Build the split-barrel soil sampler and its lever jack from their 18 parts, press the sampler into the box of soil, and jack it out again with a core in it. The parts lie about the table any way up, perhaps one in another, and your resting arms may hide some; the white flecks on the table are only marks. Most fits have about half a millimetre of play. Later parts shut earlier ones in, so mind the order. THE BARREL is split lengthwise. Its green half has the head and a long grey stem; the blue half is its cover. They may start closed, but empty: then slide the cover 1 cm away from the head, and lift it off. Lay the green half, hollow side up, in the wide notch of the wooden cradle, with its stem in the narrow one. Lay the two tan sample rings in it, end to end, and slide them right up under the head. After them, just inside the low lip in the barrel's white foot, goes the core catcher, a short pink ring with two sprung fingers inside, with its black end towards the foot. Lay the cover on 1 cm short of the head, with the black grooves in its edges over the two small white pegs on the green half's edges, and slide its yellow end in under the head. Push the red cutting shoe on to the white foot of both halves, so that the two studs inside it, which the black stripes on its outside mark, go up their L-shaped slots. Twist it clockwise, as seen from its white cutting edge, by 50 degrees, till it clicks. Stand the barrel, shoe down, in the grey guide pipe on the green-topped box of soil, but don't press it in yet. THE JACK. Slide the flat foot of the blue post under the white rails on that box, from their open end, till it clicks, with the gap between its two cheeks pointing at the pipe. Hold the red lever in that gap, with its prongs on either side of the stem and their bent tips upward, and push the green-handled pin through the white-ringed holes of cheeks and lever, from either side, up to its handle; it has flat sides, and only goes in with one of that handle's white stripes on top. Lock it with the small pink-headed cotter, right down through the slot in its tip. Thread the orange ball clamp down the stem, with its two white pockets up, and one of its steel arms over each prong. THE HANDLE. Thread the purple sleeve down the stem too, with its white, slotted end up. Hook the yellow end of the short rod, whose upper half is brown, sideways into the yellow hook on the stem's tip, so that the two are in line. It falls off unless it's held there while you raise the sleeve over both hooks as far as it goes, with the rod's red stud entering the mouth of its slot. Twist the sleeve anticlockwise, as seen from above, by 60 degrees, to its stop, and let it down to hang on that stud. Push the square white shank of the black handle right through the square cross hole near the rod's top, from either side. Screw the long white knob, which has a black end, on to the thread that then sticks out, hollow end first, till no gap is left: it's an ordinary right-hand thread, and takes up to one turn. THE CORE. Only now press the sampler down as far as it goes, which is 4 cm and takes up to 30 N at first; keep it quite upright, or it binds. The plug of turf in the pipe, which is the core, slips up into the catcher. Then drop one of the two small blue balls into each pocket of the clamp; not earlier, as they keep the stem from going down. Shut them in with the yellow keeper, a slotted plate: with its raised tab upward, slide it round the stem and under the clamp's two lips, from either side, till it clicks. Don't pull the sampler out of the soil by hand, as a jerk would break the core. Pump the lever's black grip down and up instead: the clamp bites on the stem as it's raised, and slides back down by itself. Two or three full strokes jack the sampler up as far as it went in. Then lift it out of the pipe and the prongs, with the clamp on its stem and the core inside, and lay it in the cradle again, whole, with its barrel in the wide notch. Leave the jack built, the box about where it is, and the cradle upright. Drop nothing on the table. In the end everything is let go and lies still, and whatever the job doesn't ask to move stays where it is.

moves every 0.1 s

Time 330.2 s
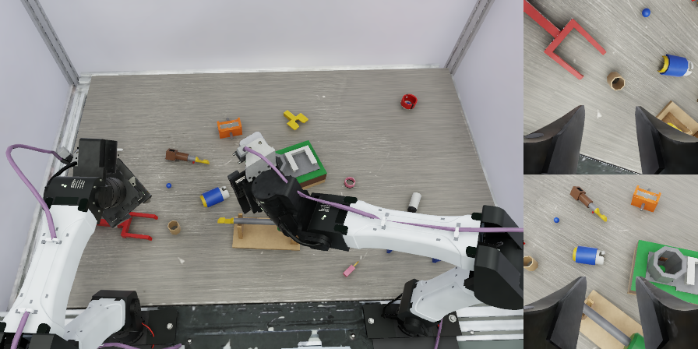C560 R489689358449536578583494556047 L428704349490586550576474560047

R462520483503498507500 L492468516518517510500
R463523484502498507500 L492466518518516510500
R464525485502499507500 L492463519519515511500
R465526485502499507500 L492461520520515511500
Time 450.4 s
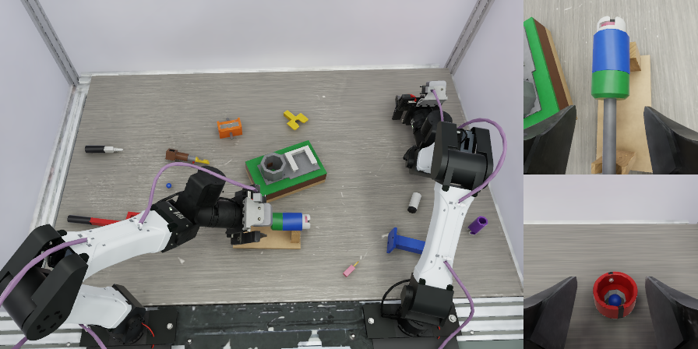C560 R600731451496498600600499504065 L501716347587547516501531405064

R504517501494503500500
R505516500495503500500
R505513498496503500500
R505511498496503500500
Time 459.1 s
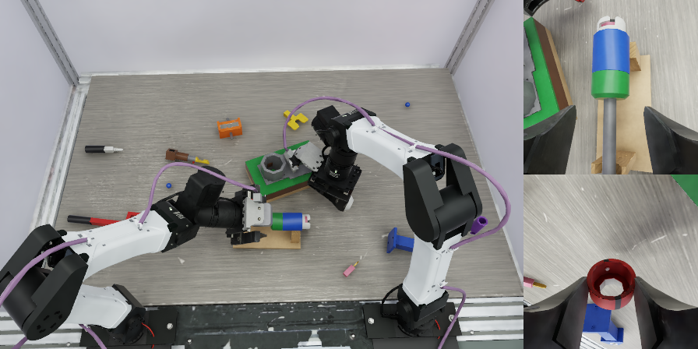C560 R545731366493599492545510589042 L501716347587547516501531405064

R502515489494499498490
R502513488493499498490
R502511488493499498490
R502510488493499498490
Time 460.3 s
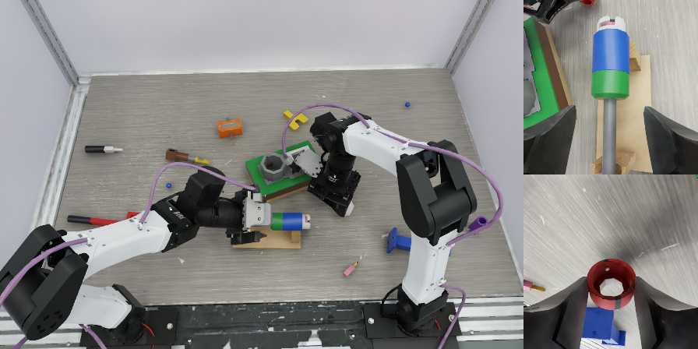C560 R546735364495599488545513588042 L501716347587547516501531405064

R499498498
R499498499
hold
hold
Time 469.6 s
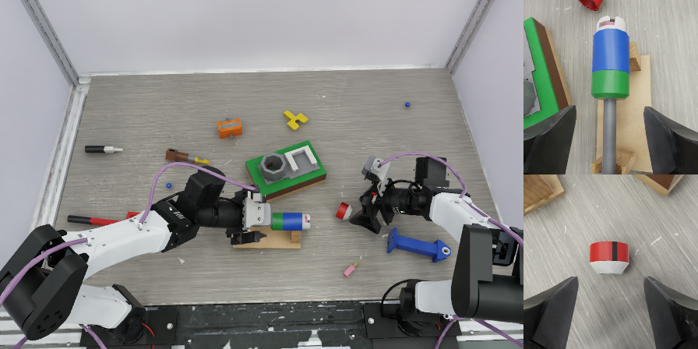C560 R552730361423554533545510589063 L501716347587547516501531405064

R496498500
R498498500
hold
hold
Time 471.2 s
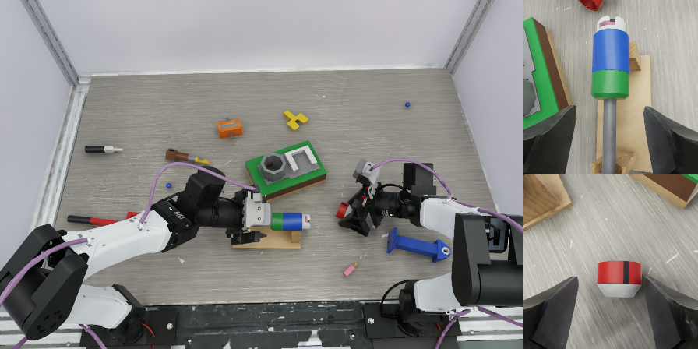C560 R546734361419550531543514589063 L501716347587547516501531405064

R498506510503503497500
R499506511503503497500
R498505511503503497500
R500504510502503497500
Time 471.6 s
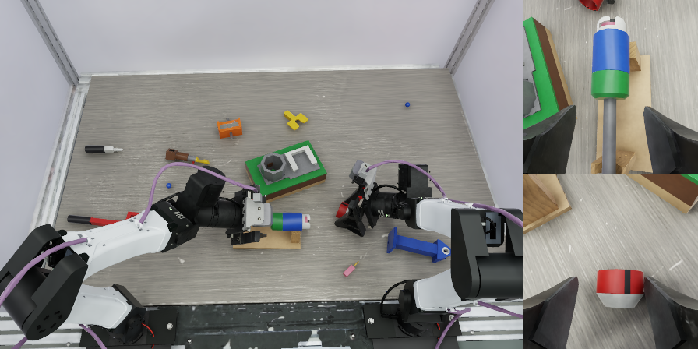C560 R544735361418549531542515589063 L501716347587547516501531405064

R502503509502503497500
R504501509502503496500
R505502508502503496500
R505501507502503496500
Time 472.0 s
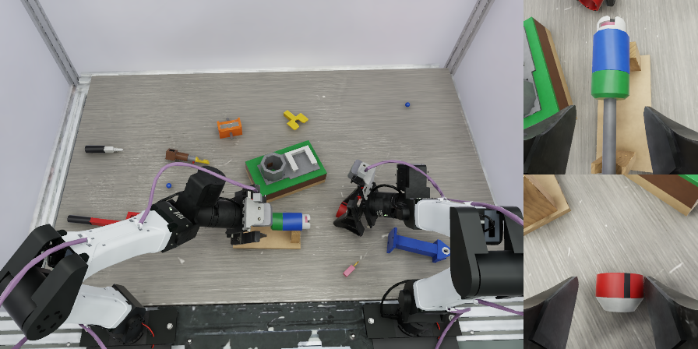C560 R544736362419549531543514589063 L501716347587547516501531405064

R504501507502503496500
R504501506502503497500
R503500505502502498500
R502499504
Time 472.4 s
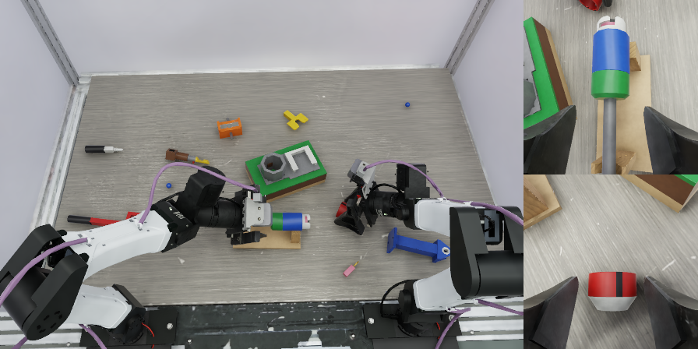C560 R544736363420551533545512588063 L501716347587547516501531405064

R501499502
hold
hold
R500499500500500500468
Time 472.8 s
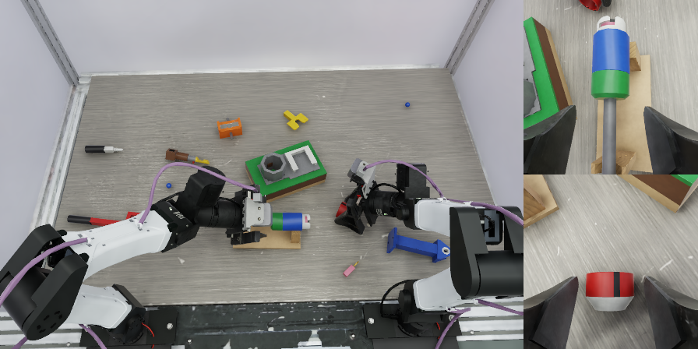C560 R545736364421551534545511588059 L501716347587547516501531405064

R499499500500500500468
R500499500500500500477
R499499500500500500490
R499499500500499500490
R499499500500499500490
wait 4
R500492504501500500490
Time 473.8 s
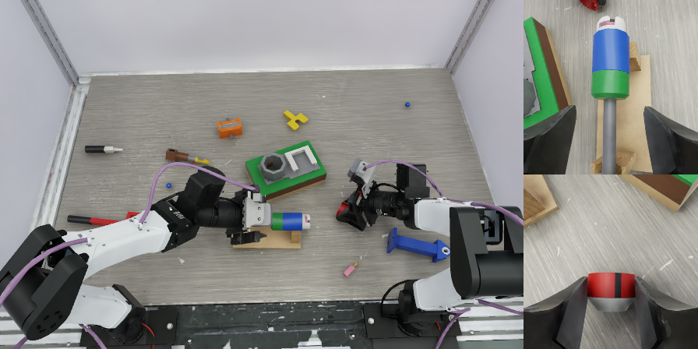C560 R545736364421551534546512588042 L501716347587547516501531405064

R501485508503500500490
R500478508504500500490
R499474506504499500490
R498469500506496499490
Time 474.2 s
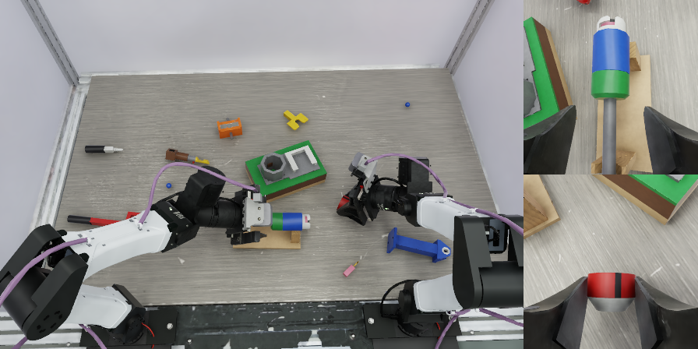C560 R544730365421550535545509589042 L501716347587547516501531405064

R497466496507494498490
R495461491511490496490
R493458487514488495490
R492466479515485495490
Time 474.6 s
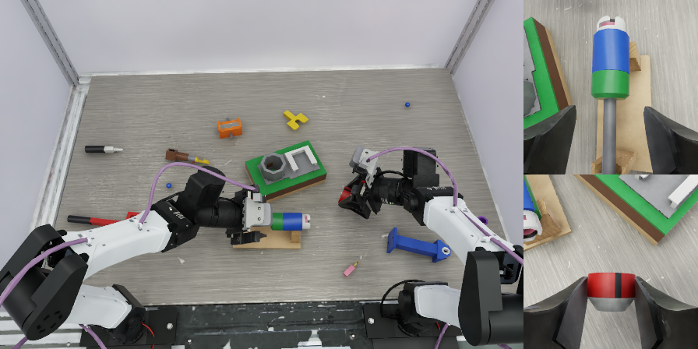C560 R543718364420548536538496592042 L501716347587547516501531405064

R492475473514484494490
R492488472515483494490
R491494474517482494490
R491505478519482494490
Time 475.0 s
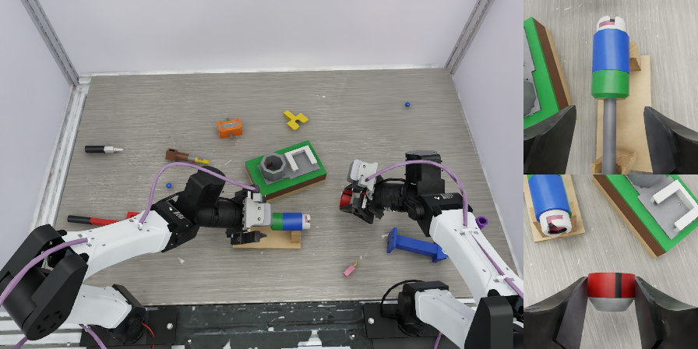C560 R541711358418547533524477594042 L501716347587547516501531405064

R491517478519482494490
R491532478519483494490
R491535483520484494490
R493524492518488496490
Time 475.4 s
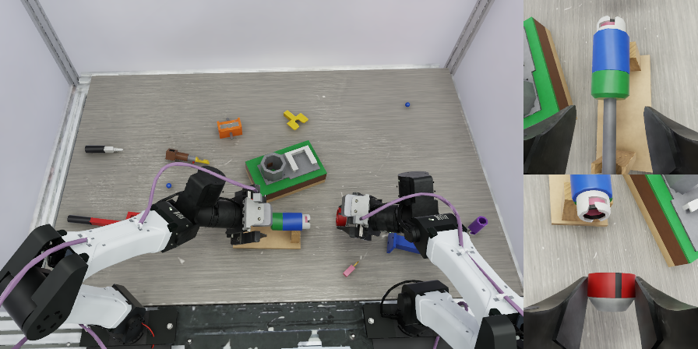C560 R539721349417548526508463593042 L501716347587547516501531405064

R488514499517490497490
R484507504517493498490
R483508503515495498490
R486506504510498499490
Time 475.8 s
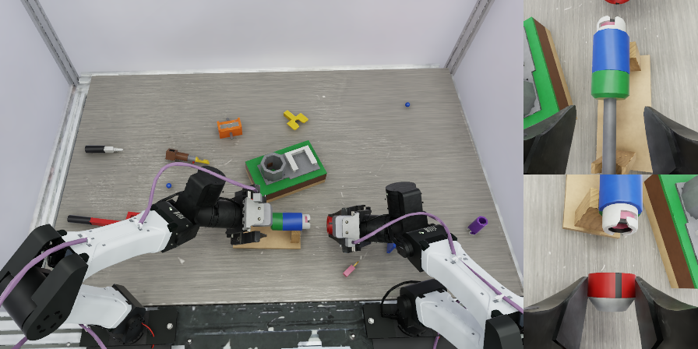C560 R534724347415547523497452587042 L501716347587547516501531405064

R490501508507501500490
R491498509504502501490
R492500506502502501490
R494502504
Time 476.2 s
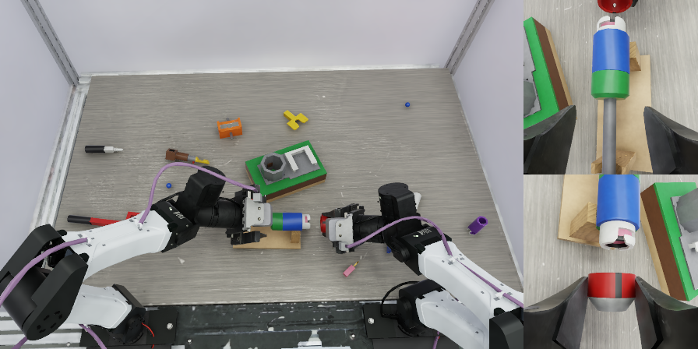C560 R531723348414546524496448585042 L501716347587547516501531405064

R495502504
R494503503500502501490
R495504503
R497504503
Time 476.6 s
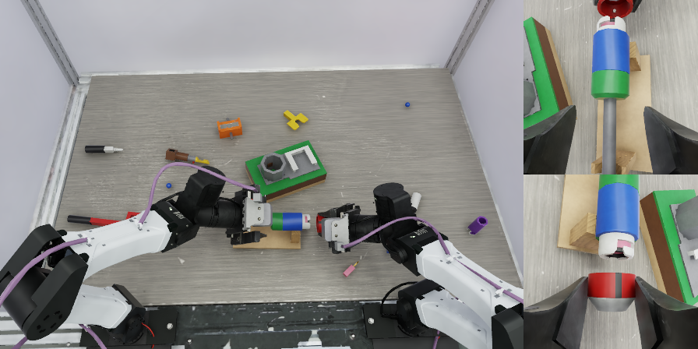C560 R528723347414545523495448585042 L501716347587547516501531405064

R500504503
R501504503
R501504502
R501504502
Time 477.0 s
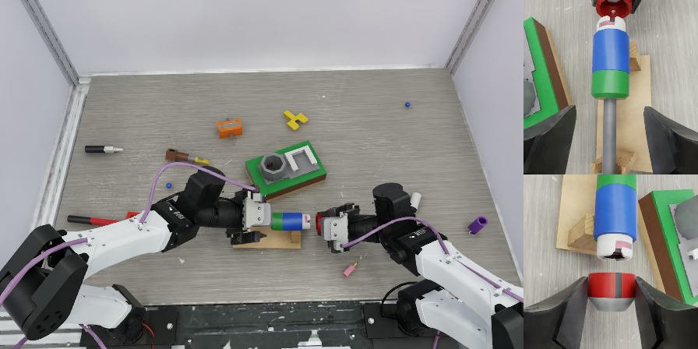C560 R528723348414545524496447585042 L501716347587547516501531405064

R501504502
R501503502
hold
hold
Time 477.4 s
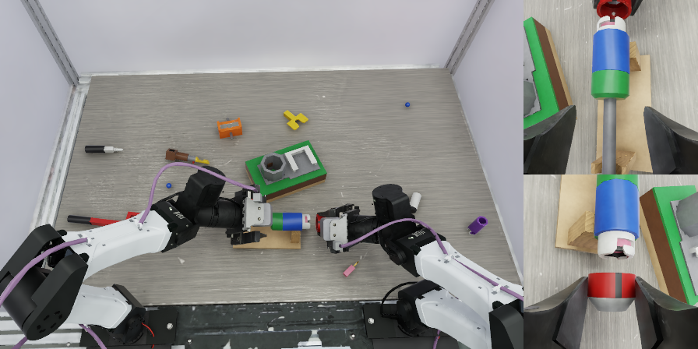C560 R528724348414545525497448585042 L501716347587547516501531405064

hold
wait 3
L505503501502500501500
L509507501504500501500
L515509503504500500500
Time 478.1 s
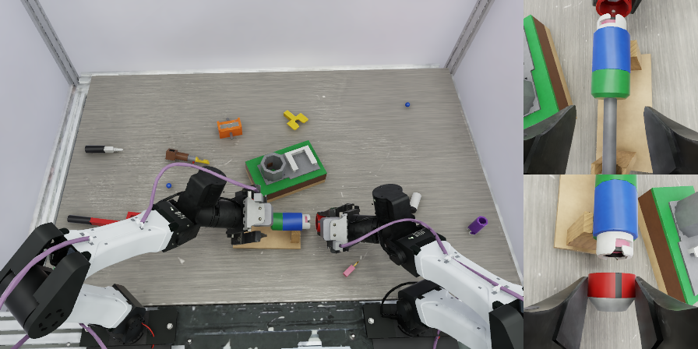C560 R528724348414544525497447585042 L501718347586548516501531405064

L518508505505500499500
L516504504505500498500
L514502504505499498500
L513500503504499497500
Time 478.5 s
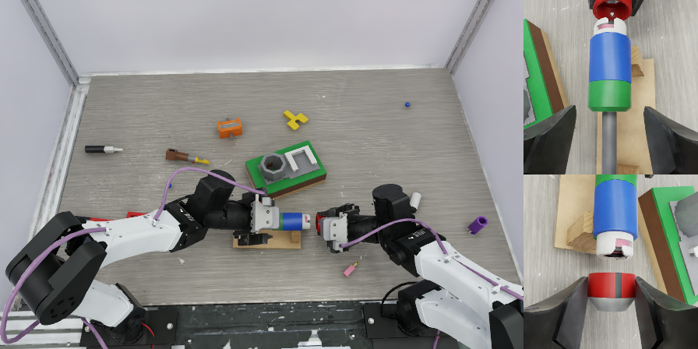C560 R528724348414544525497447585042 L505721348586547517500533406064

L512502502503499498500
L511504501
L510505501500499499500
L510504500
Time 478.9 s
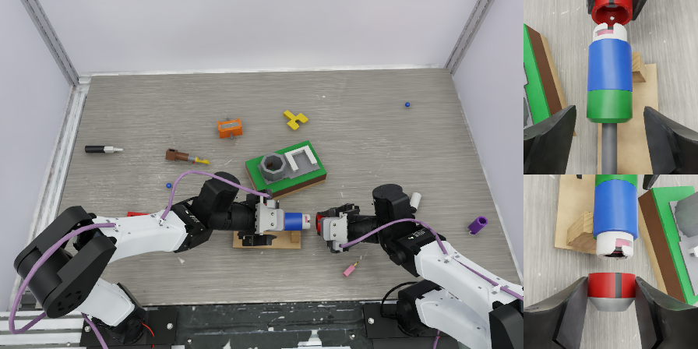C560 R528724348414544525497447585042 L507723348587547517500534406064

L508502500
L507499500
L506496500
L505497500
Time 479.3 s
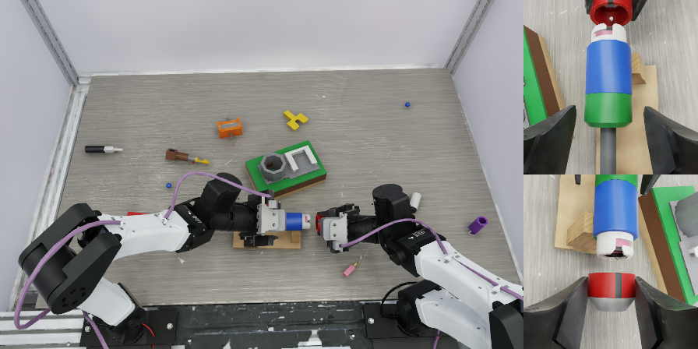C560 R528724348414545525497447585042 L507723348587547517500534406064

L505497500
L505498500
L504498500
L503499500
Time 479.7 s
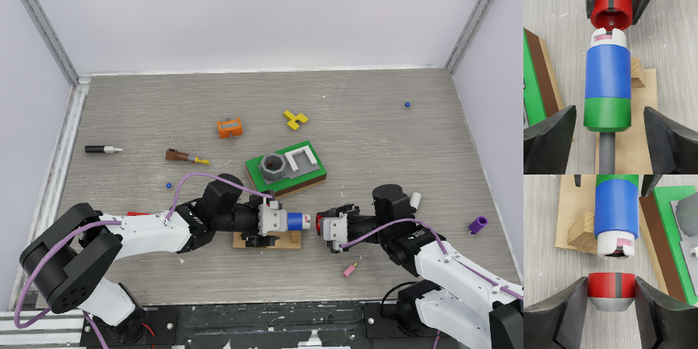C560 R528724348414545525497448585042 L508723348587546517501534406064

L501499501
hold
hold
hold
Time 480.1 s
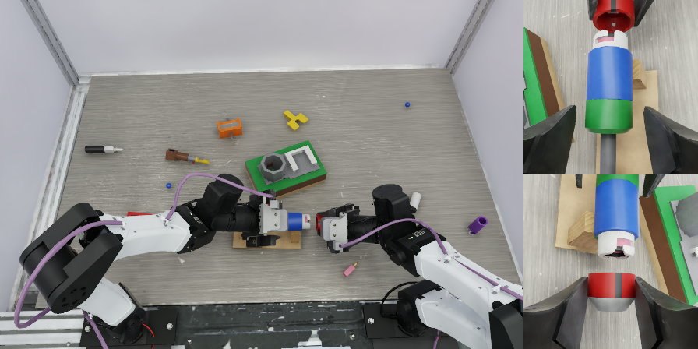C560 R528724348414545525497448585042 L509723348587546518501534406064

L500500500500501500466
L500500500500501500466
L500500500500501500475
L500500499500501500490
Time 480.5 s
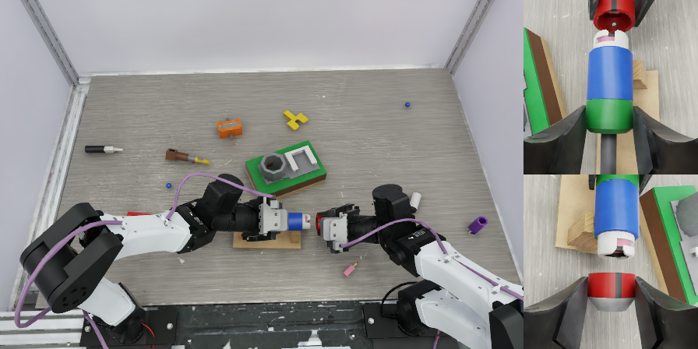C560 R528724348414545525497448585042 L509723349587546518501535406041

L500500499500501500490
L500500499500501500490
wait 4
R499499501 L503499499
R499500502501501500490 L505498500
R497499502502501500490 L506499500
R496498503503501500490 L506500500500502500490
R495497503504501501490 L505500500
R496497504504502501490 L504500500
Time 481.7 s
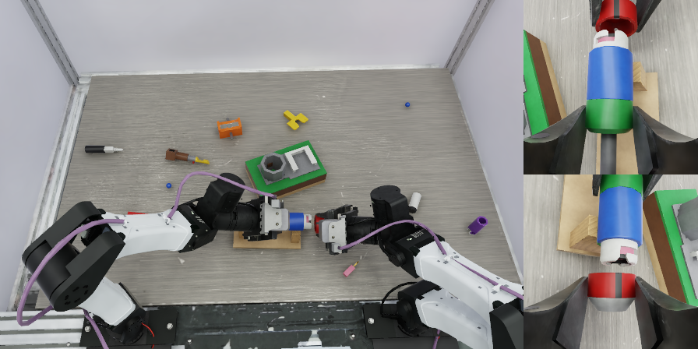C560 R527724347414545524496447585042 L509723349587546517501534406041

R497497505503502501490 L503500500
R498496505502502501490 L503500500
R499496506502502501490 L503500500
R499496505502502501490
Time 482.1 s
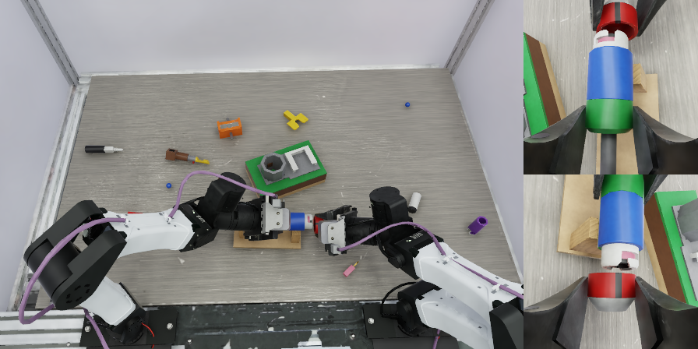C560 R527724347414544525496446584042 L510723349587546517500534406041

R499496505502502501490
R499496505
R500498503
hold
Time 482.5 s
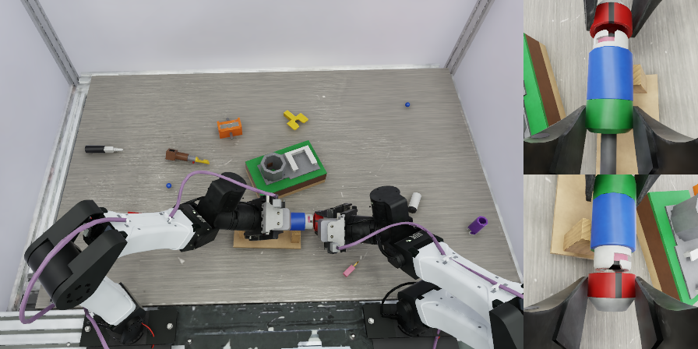C560 R527723349414543527498445583042 L510723349587546516500534406041

hold
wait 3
R499501499
hold
R498501499
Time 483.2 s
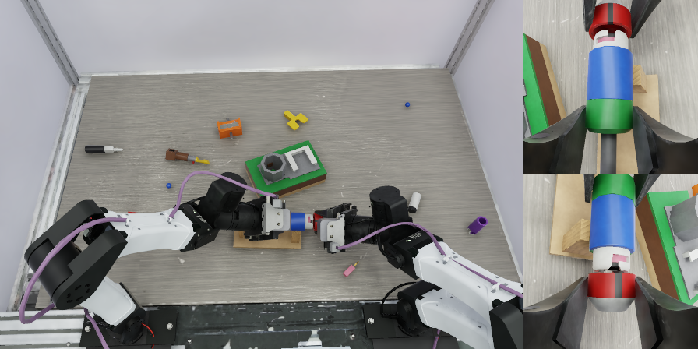C560 R527723349414543527498445583042 L510723349587546517500535406041

R498502500
R496501500500501499490
R496501501
R495500501
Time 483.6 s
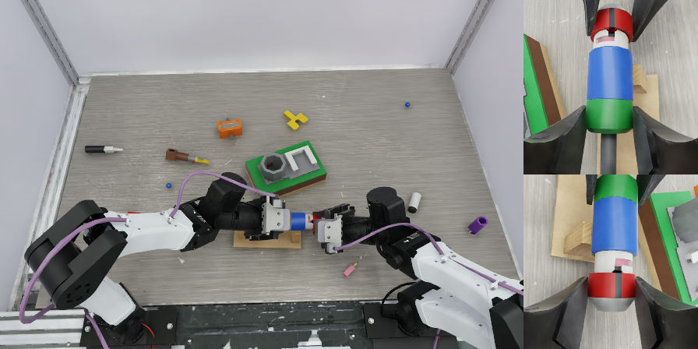C560 R526724349414544527498445583042 L510723349587546517500535406041

R495499501
R494499500
R493498500
R493497500
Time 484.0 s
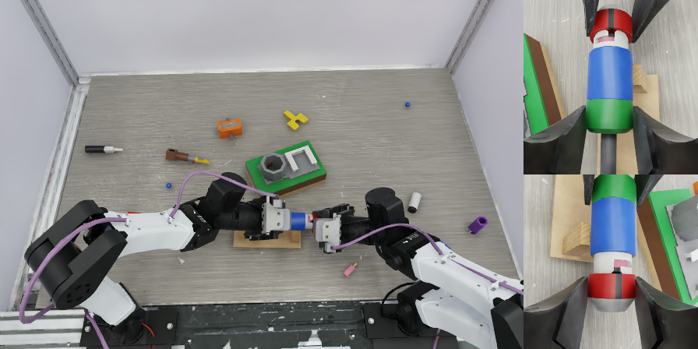C560 R526724349415544529500445583042 L510723349587546517500535406041

R493497500
R494496499501497502490
R494496499501497502490
R494496499501497502490
R494496499501497502490
R494496499501497502490
R494496499501497502490
R494496499501497502490
R494496499501497502490
R494496499501497502490
R494496499501497502490
R494496499501497502490
R494496499502497502490
R494495499502497502490
R494493499503497503490
R494491499503497503490
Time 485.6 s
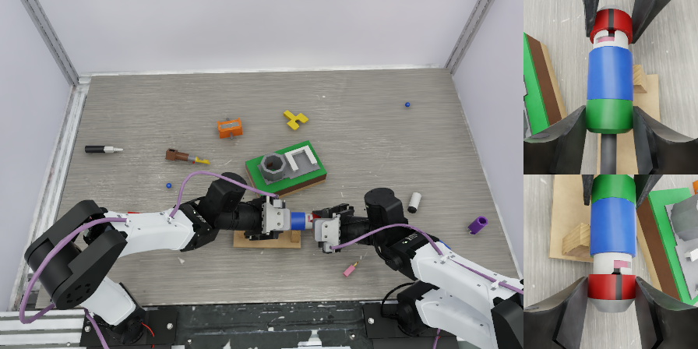C560 R525724349415544529500445583042 L510723349587546517500535406041

R493492499503497503490
R494496498501497502490
R495497498500497501490
R495498498500497501490
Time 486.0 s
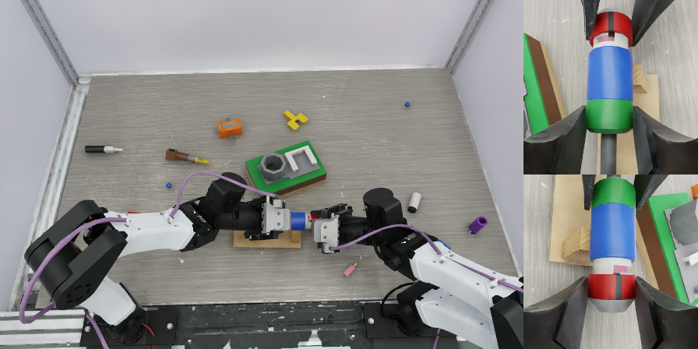C560 R524723349415544529499444583042 L510723349587546517500535406041

R496498498
R496497498
R497497498
R497497498
R497498498
R497498498
R497498498
R497498498
R497498499
R498498499
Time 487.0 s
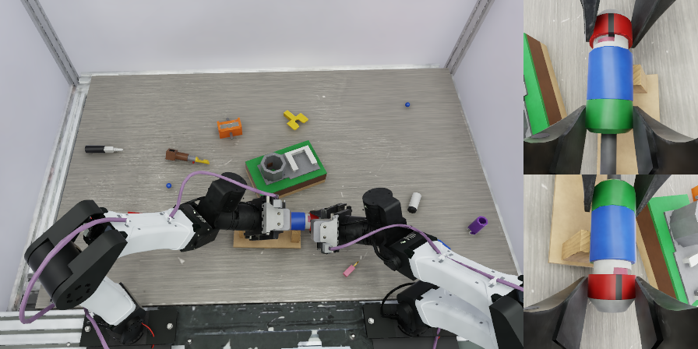C560 R524723349414543528499444583042 L510723349587546517500535406041

R498498499
R498498499
R499498499
R499498499
R499498499
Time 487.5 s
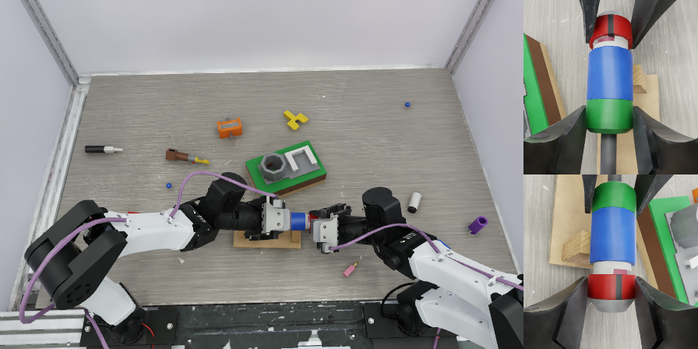C560 R524723349414543527498444583042 L510723349587546517500535406041

R499498499
R499498499
hold
hold
hold
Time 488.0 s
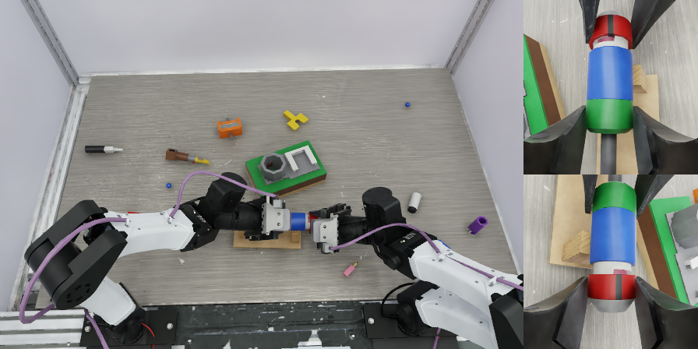C560 R524723348414543527498445583042 L510723349587546516499534406041

hold
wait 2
R500498505502504498490
R501497509504507496490
R500498508504508495490
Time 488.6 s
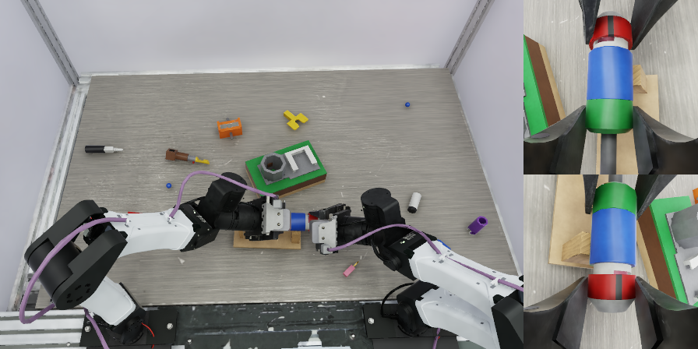C560 R523723348415545528498443582042 L510723349587546516499534406041

R500498507504509495490
R498499505503508496490
R497499504502506498490
R498499504500505499490
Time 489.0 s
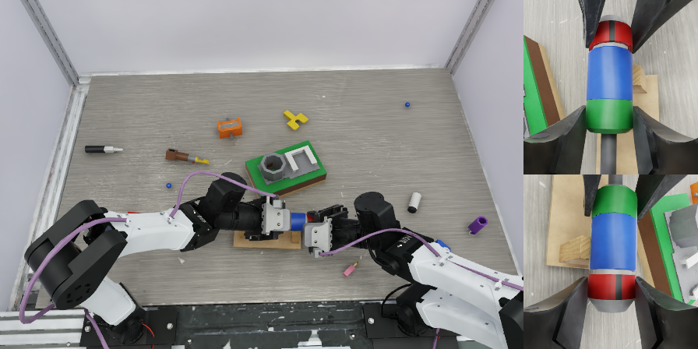C560 R522723348418547533498441580042 L510723348587546516499534406041

R497499504499504500490
R495500503499503501490
R494500503
R494500502
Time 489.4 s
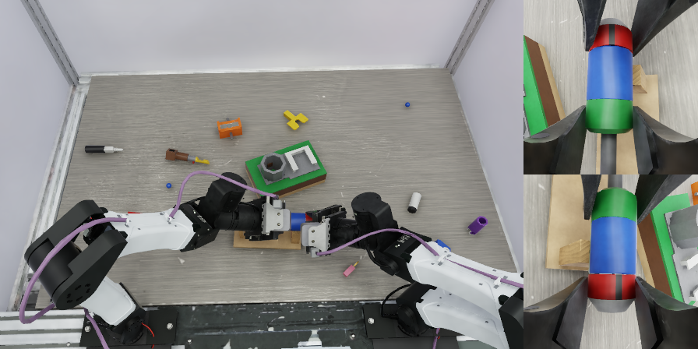C560 R522723348419548533498441581042 L510723348587546516499534406041

R496500502
R496500502
R496500502
R496500502
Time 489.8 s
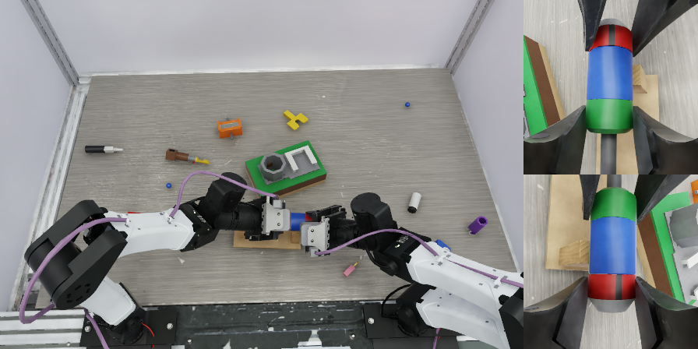C560 R522723348419548534499441581042 L510723348587546516499534406041

R496500502
R496500502
R496500502
R496499502
R496499502
R496499502
R496500502
R496500502
R496500502
R493495502494499503490
R490489502489497505490
R490489502483497505490
R490488501479497507490
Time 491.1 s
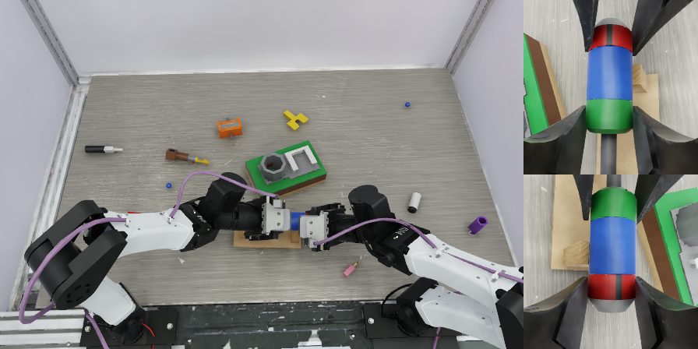C560 R521723349420551530499448586042 L510723349587546517500535406041

R491490500477497507490
R491490499475497508490
R492490500475498507490
R492490500475498507490
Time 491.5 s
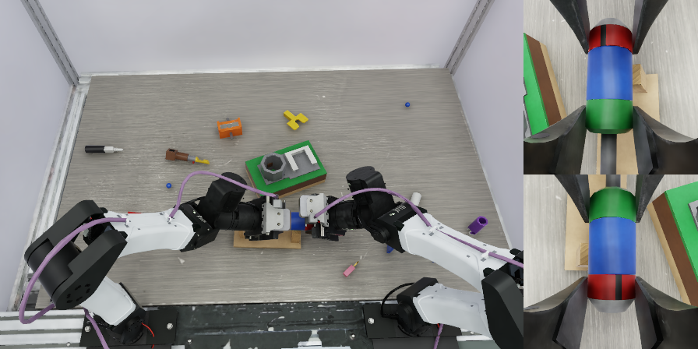C560 R521723349420557515500474597042 L510723349587546517500535406041

R492490500475498507490
R493490500475498508490
R493491501475499508490
R494491501475499508490
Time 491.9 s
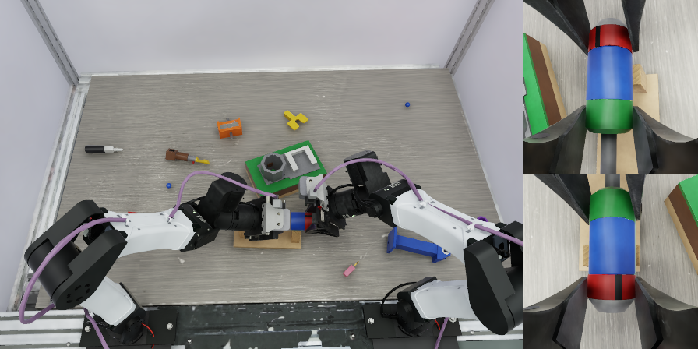C560 R521724349419559501500499600042 L510723349587546517500535406041

R494491501475499507490
R495492501475499507490
R496493502476500506490
R496494502478501506490
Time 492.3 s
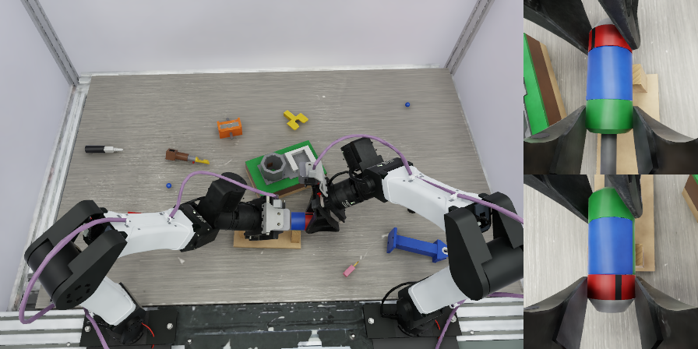C560 R521724349419557487501524597042 L510723349587546517500535406041

R498496500482501505490
R499498498485501504490
R500501496485502503490
R500501495486502503490
